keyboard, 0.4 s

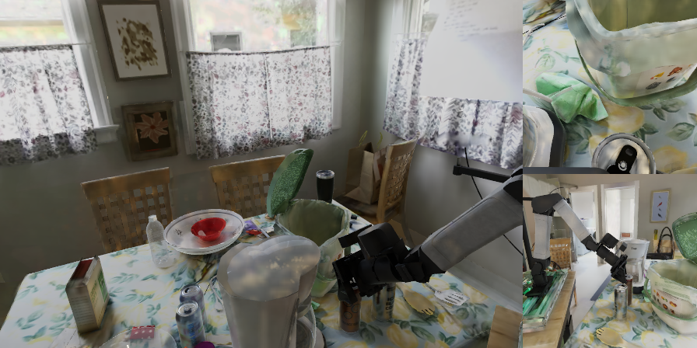R 198 571 632, -40 62 68, 86 0 51, 74. Camera 705, -2 35 94, 100 6 0

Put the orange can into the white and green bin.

> a1 f3 w2 x1
